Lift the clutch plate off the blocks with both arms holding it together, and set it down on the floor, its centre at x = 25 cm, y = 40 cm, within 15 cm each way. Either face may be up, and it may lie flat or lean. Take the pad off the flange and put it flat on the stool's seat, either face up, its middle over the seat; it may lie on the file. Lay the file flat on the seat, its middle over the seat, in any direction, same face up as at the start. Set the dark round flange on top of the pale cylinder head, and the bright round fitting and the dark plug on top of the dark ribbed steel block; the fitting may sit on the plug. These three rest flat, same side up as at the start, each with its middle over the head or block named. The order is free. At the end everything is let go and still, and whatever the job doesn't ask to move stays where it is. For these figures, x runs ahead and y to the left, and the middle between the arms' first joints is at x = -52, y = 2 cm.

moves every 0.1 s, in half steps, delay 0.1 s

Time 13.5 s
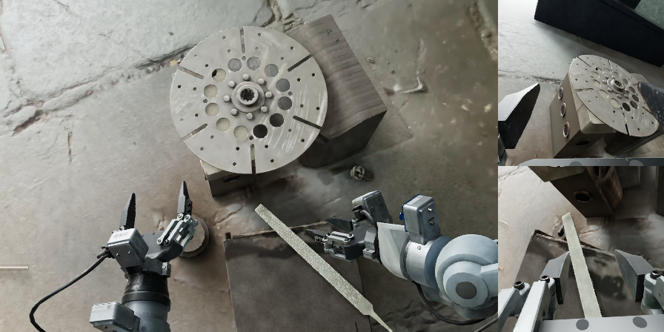C575 R528773302435568534575551543053e647665284 L469747310503525597585449511068e469714148

R507500539492522531500 L551532500500500465482e493504504
R509500539493522529500 L549530500500502465493e478502505
R507500539493520529500 L550534498499504469500
R505500538493520529500 L551530500500502467500
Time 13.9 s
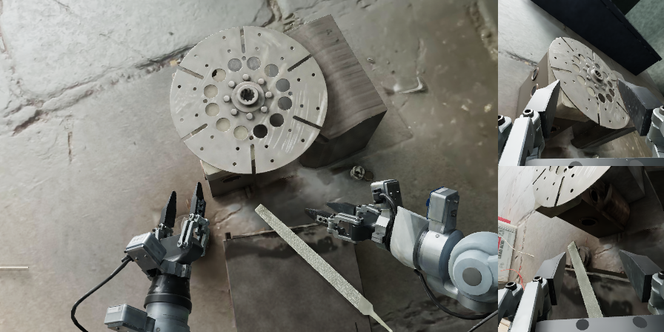C575 R529771309427555541568567529055e648667282 L478752310509524597572431510056e469714149

R504500536493520529500e499532485 L549532500500500467500e493508511
R500500533492520531500e500538484 L549530502500500467500e483510512
R502502533492522531500 L551532502500502467500
R503502532492522531500 L549530504500502467500
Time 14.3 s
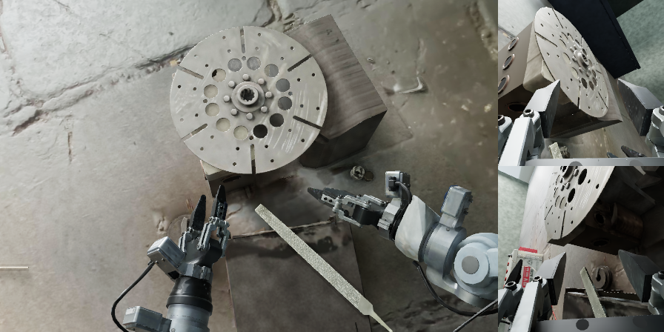C575 R529770316423540550553583515055e647673280 L488757310515520597552415510056e469716151

R501502529492520531500 L546530505500502467500e493514519
R501504529493520529500 L548530508500502467500e484518525
R501504529493520529500e490552475 L547530510499502469500
R500502525492520531500e491554471 L544530513499502469500
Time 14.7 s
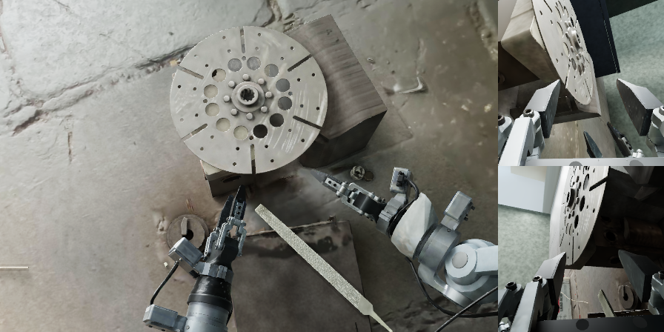C575 R529770323423525559534594504055e645682278 L497763312520516597530405509056e469719155

R502504523491520529500 L540526514499500469500e495520530
R501506513496512517500 L525520508498500481500e476514523
R500504510497510514500 L523516508499502485500
R499504512496512516500 L520510511502502484500
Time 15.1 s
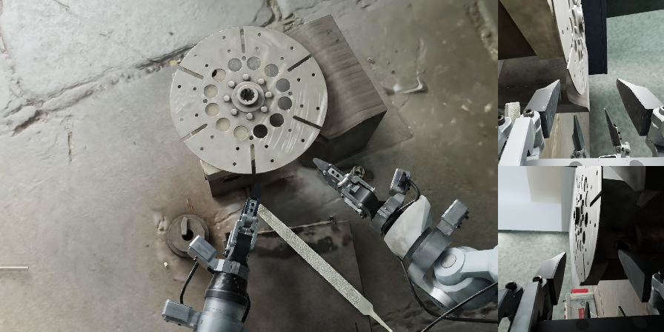C575 R530770326427516567518598496055e643690274 L503767314523512597513401509056e468723160

R498502510496510516500e492534473 L520512511501502486500e486512523
R499504506497508514500e497528472 L514510510499500487500e476510521
R502504507498506508500 L511508505499500494500
R499504504499504506500 L511504505501500494500
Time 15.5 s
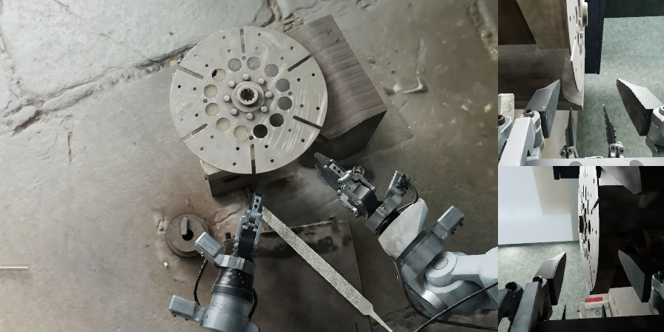C575 R529770328430511571509599494055e641695270 L506769316524510597504400509056e466725164

R501502506498506508500 L508506508499500494500e484506517
R499502504496506507500e498518477 L510506509500502492500e477508519
R499502504496504507500e498518473 L510506509500502492500
R501502504499504506500 L507506506
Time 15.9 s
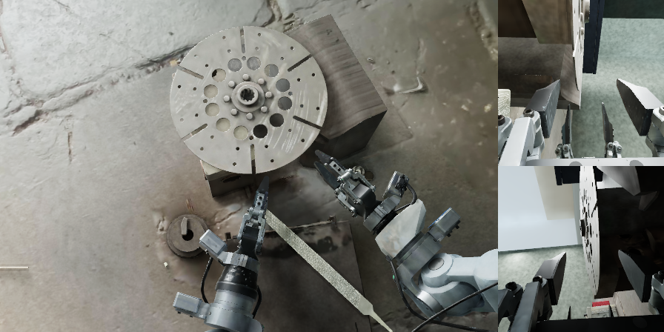C575 R530770329432509572504600491055e641697268 L508770317525509597499400509056e464726166

L505500503
Le488502505
Le486500505
hold
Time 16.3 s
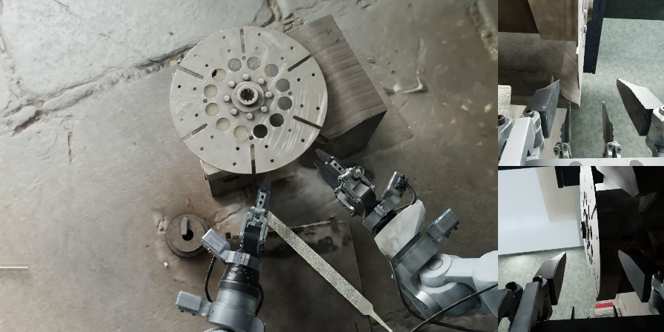C575 R530770329432508573503600492055e641698266 L508770317525509596498400509056e464726167

hold
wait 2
R487502511 L504500517
R475502525 L510500535
R469498536 L513498547
